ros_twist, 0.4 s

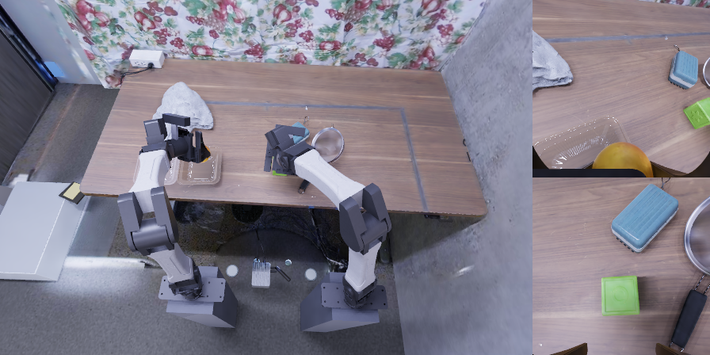R 383 -16 99, 56 4 -83, -5 -100 -8, 74. L 423 265 124, 67 -47 -58, -39 -88 27, 56. Camera -140 24 981, 49 1 -87, 4 -100 1

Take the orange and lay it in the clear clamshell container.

right_twist: {linear: {x: 0.011, y: 0.001, z: -0.013}, angular: {x: -0.10, y: -0.05, z: 0.04}}
right_gripper: {position: 0.074}
left_twist: {linear: {x: 0.004, y: 0.015, z: -0.028}, angular: {x: 0.10, y: 0.04, z: 0.02}}
left_gripper: {position: 0.049}
